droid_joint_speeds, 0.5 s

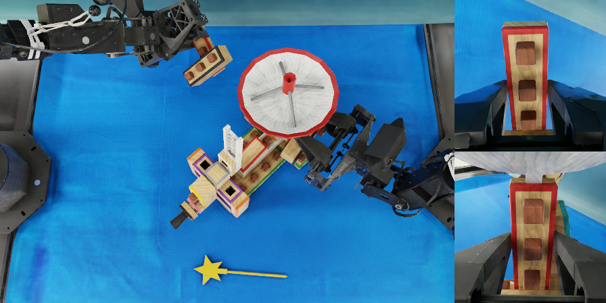R joints 12 9 64 -130 78 167, 83 -114 144, 59 81 -1, 81 -59 1, 31. L joints 32 5 32 42 11 -120, 268 77 120, 48 -53 -70, 19 -71 68, 31. Camera -174 -5 791, 30 2 -95, 2 -100 -2

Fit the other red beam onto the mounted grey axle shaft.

[0.00, 0.00, 0.00, 0.00, 0.00, 0.00, 1.00, 0.04, 0.15, -0.08, 0.12, -0.49, 0.49, 1.00]
